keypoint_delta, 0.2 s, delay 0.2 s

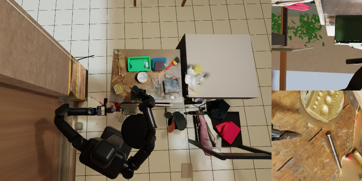R -21 1411 256, -45 80 39, 64 -1 77, 30. L -137 1441 65, 100 0 3, 0 -100 0, 4. Camera 1499, 0 98 18, 100 0 0

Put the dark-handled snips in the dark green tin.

R545502488512505489467506448 L500500500500504500500495500
